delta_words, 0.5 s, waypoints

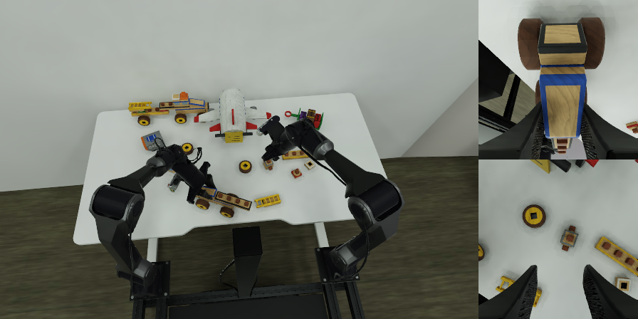R 112 817 501, -19 94 29, 77 -4 64, 43. L -109 914 391, 46 87 -16, 32 1 95, 31. Camera 1007, -1 87 50, 100 1 0

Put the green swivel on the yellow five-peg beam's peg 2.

R open 1 L right 1 near 1 tipaway 0 open 12
